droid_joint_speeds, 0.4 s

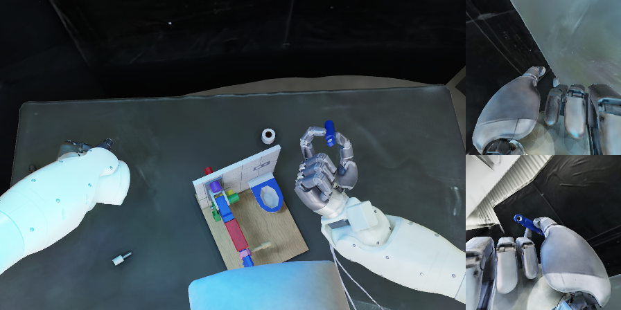R joints 49 -56 11 109 79 45 -5, 453 -144 340, 58 -13 80, -23 -97 1, 14, tips -38 -85 195, -36 -104 194, -20 -77 98, -1 -80 91, 17 -86 81. L joints 140 -36 -74 104 18 -48 -35, 510 325 190, 46 -27 -85, -2 95 -32, 31, tips -47 78 196, -45 117 196, -20 75 101, 1 78 94, 18 84 83. Camera 176 51 1037, 33 -2 -94, -6 -100 0

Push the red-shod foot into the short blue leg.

[0.00, 0.00, 0.00, 0.00, 0.00, 0.00, 0.00, 1.00, 0.000, 0.000, 0.000, 0.000, 0.000, 0.000, 0.000, 0.000, 0.000, 0.000, 0.000, 0.000, 0.000, 0.000, 0.000, -0.40, -0.05, -0.21, -0.48, 0.39, -0.01, 0.16, 0.64, 0.000, 0.000, 0.000, 0.000, 0.000, 0.000, 0.000, 0.000, 0.000, 0.000, 0.000, 0.000, 0.000, 0.000, 0.000]
